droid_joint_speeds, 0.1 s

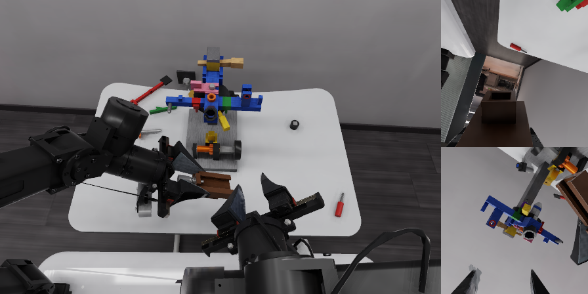R joints 92 85 69 -77 63 -121, 158 -59 297, 88 0 -47, -26 83 -49, 38. L joints -34 77 42 -17 43 -154, 197 20 199, -4 -82 -57, 96 13 -26, 46. Camera 0 -1 700, 48 -2 -88, 1 -100 3

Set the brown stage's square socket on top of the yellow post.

[-0.19, -0.01, 0.09, -0.13, -0.13, 0.34, 0.56, 0.30, 0.21, -0.84, 1.23, 0.45, -0.01, 0.99]
